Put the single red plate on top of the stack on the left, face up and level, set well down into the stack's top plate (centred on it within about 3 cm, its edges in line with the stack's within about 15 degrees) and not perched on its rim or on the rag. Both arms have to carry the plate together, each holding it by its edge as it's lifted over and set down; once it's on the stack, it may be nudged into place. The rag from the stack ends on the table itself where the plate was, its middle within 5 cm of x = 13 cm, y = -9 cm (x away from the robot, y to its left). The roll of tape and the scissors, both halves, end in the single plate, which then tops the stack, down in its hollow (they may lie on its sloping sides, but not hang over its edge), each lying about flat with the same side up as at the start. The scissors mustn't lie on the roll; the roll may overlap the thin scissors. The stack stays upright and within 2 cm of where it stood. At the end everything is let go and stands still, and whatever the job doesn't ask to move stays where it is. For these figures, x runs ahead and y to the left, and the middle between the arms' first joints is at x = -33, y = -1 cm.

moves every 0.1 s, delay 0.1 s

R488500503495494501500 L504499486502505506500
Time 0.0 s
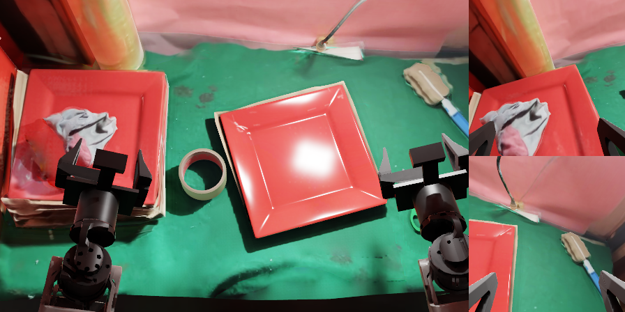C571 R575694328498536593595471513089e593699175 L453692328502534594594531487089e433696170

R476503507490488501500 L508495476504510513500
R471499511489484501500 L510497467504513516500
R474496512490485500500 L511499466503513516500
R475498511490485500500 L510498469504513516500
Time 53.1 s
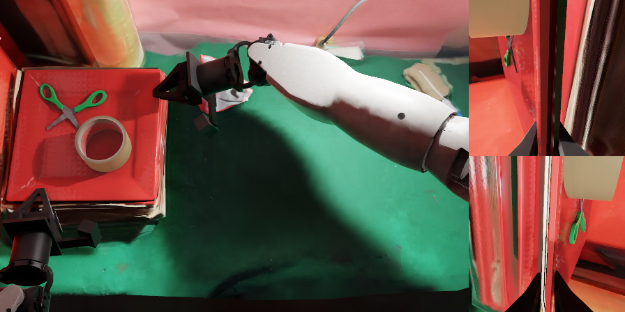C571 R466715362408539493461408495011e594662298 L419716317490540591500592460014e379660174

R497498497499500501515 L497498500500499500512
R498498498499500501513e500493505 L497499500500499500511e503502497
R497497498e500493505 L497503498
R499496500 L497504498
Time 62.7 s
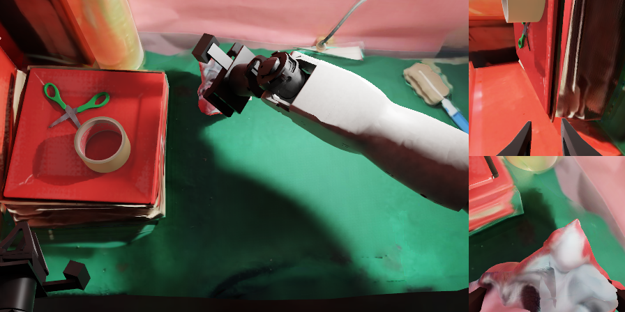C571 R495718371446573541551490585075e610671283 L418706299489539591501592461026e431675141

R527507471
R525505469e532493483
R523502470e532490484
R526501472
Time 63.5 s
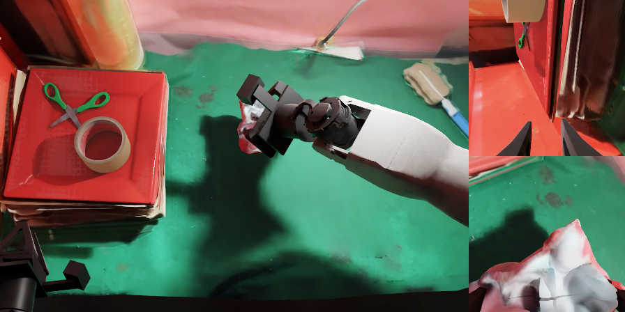C571 R513721350448575540552490585075e632667269 L418706299489539591501592461026e431675141

R524502471e528487481
R525502472e527485481
R523502474
R520499481
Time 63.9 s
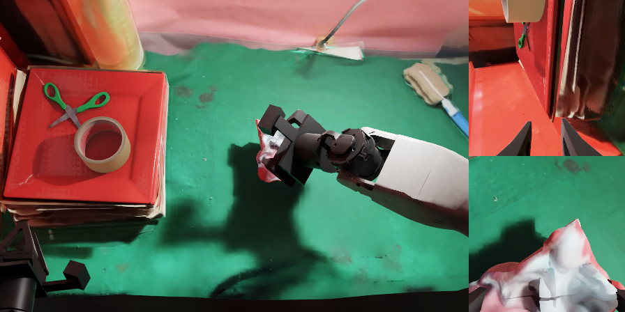C571 R523723337448576539551491585075e642663261 L418706299489539591501592461026e431675141

R515501486
R509506491
R505511493
R503511495
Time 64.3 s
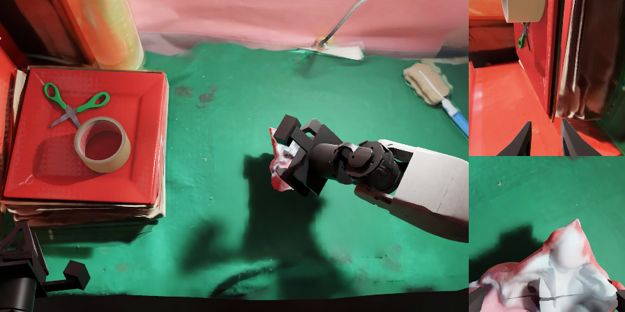C571 R526723334447575540552491585075e645661257 L418706299489539591501592461026e431675141

R503510495
R503509497
R503508498
R502508497
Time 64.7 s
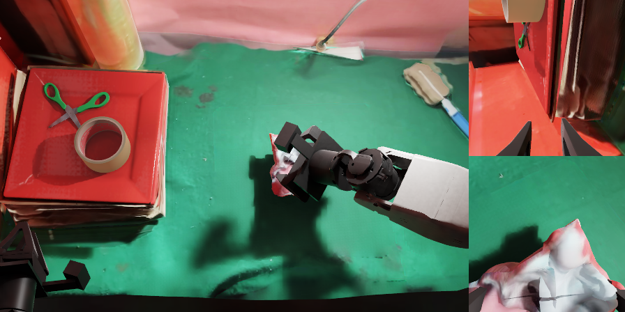C571 R526727333447575540552491585075e645662256 L418706299489539591501592461026e431675141

R502508497
R502506497e502497501
R501503498500500500516
R501500499500500500516
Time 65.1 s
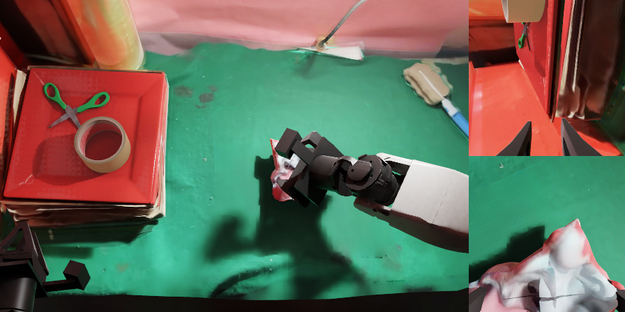C571 R526730331447575540551491585084e645662256 L418706299489539591501592461026e431675141

R502499501500500500510
R502499501
R502499500
hold
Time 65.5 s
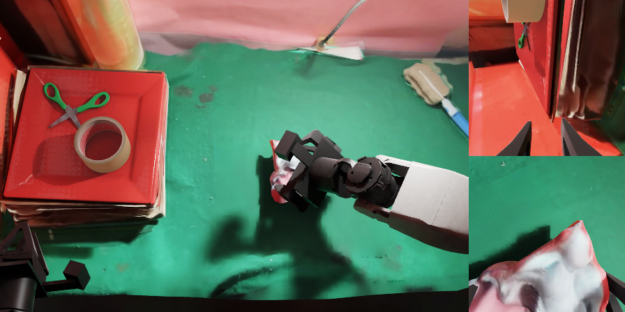C571 R527730331447575540551491585089e646662256 L418706299489539591501592461026e431675141

hold
hold
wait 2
R500489500
R500478500
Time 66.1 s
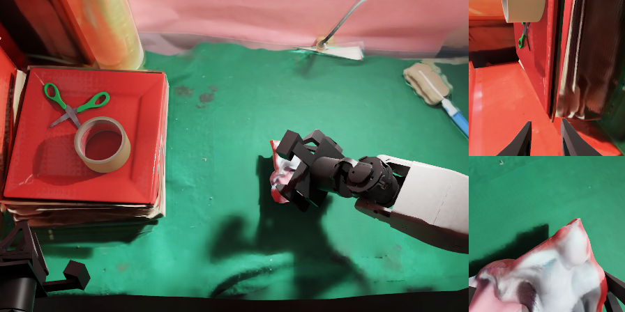C571 R527729331447576539552492585089e647660256 L418706299489539591501592461026e431675141

R504466499
R506460498
R514458492
R520457488
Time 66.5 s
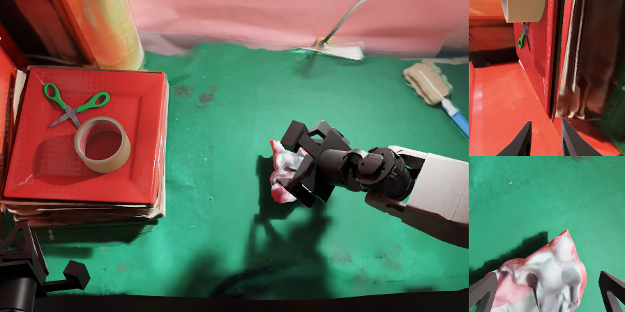C571 R530713329447575539551492586089e652654253 L418706299489539591501592461026e431675141

R526456483
R531456481
R521474488
R510492497
